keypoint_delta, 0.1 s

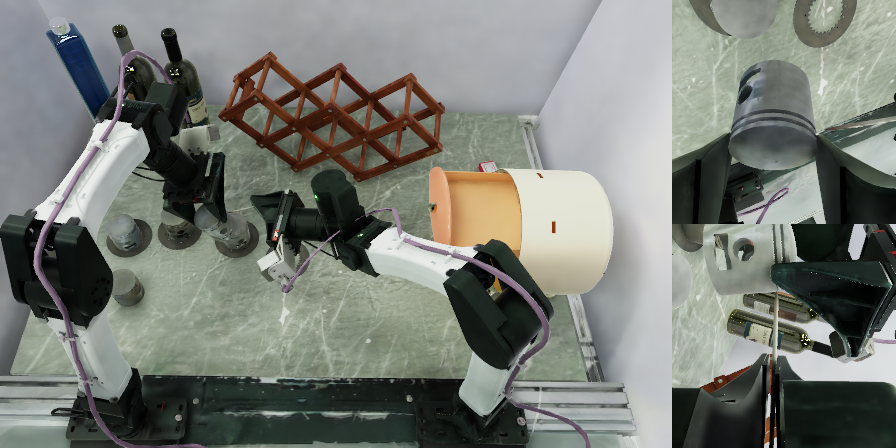R -114 746 491, -93 30 21, -31 -95 -3, 2. L -204 767 482, 37 92 7, 92 -36 -11, 58. Camera 944, 4 85 52, 100 -4 0

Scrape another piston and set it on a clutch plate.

R501495501497490503501498503 L455507487452521503527487498
